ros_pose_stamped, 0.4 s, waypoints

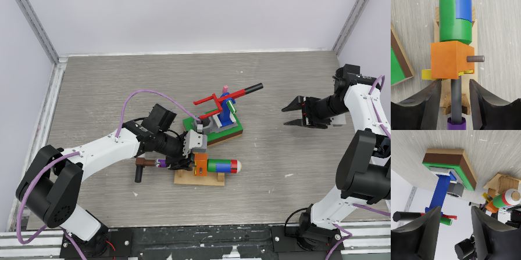R 327 -272 160, 24 47 -85, -96 1 -27, 39. L 219 25 90, -7 -76 -65, -99 10 -1, 35. Camera -182 16 959, 51 -1 -86, -3 -100 -1
right_pose: {position: {x: 0.3268, y: -0.2722, z: 0.1599}, orientation: {x: -0.700, y: 0.659, z: 0.075, w: 0.265}}
right_gripper: {position: 0.0387}
left_pose: {position: {x: 0.2189, y: 0.0250, z: 0.0900}, orientation: {x: 0.607, y: -0.676, z: 0.284, w: 0.305}}
left_gripper: {position: 0.0346}

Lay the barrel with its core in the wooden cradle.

right_pose: {position: {x: 0.3268, y: -0.2722, z: 0.1597}, orientation: {x: -0.700, y: 0.659, z: 0.075, w: 0.265}}
right_gripper: {position: 0.0392}
left_pose: {position: {x: 0.2181, y: 0.0311, z: 0.0849}, orientation: {x: 0.622, y: -0.674, z: 0.269, w: 0.294}}
